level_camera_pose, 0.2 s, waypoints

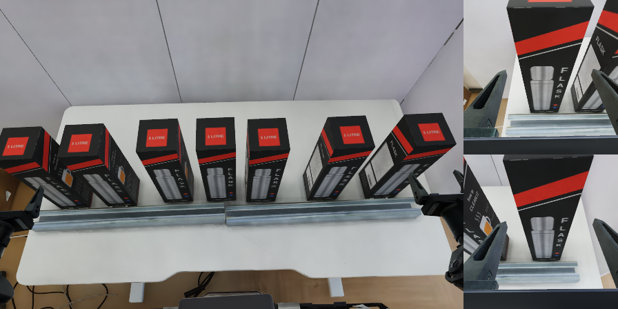R 433 625 290, -4 27 96, 100 0 4, 96. L -476 629 260, -4 25 97, 100 0 4, 97. Camera 891, -1 87 49, 100 1 0
R608656322496527596600500504096 L381657315496525597600500504097

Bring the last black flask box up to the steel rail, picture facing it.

R608656320496528596600501504097 L381657313495525597600500505097
